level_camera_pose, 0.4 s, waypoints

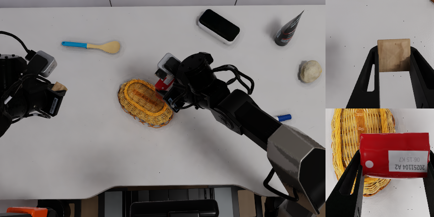R 7 772 303, -56 70 44, 62 0 78, 45. L -253 740 276, 28 82 50, 87 0 -49, 24. Camera 909, 0 96 30, 100 0 0
R502693326444570544562500578045 L437685319528582550587500451024

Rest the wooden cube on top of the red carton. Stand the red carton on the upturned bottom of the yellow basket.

R489693324442569543560500580000 L437685319529582550587500450000
